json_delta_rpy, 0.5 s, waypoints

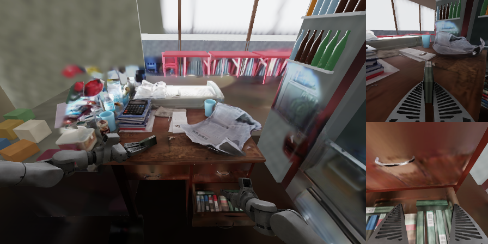R 508 -259 -195, 69 -4 -72, -7 -100 -1, 119. L 639 217 18, 63 -72 -31, -75 -66 0, 18. Base. Camera 44 25 551, 84 -2 -54, -1 -100 1

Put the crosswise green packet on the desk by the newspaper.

{"right": {"position": {"x": 22.2, "y": -6.1, "z": -25.3}, "rotation": {"roll": -0.6, "pitch": 0.1, "yaw": 0.9}, "grip": 1.00}, "left": {"position": {"x": -2.3, "y": 2.2, "z": 0.9}, "rotation": {"roll": -0.4, "pitch": 0.1, "yaw": 0.0}, "grip": 0.42}, "base": {"forward": 0.1, "left": -0.1, "turn_left": 0.0}}
